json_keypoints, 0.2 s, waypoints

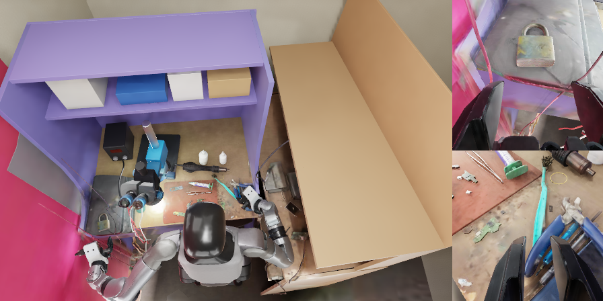R 243 -118 51, 52 65 -55, 77 -64 -2, 20. L 53 449 64, 87 23 -44, 26 -97 1, 57. Camera -181 -48 1204, 50 -1 -87, -1 -100 0
{"right": {"points": [180.5, -195.9, 117.4, 227.8, -105.4, 51.4, 258.6, -130.8, 50.6]}, "left": {"points": [-51.2, 421.9, 116.3, 63.1, 412.1, 64.1, 43.3, 486.4, 63.6]}}

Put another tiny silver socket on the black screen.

{"right": {"points": [179.1, -166.8, 117.0, 224.0, -75.5, 50.3, 255.6, -100.3, 49.7]}, "left": {"points": [-51.1, 421.9, 116.3, 63.3, 411.8, 64.3, 43.4, 487.0, 63.9]}}
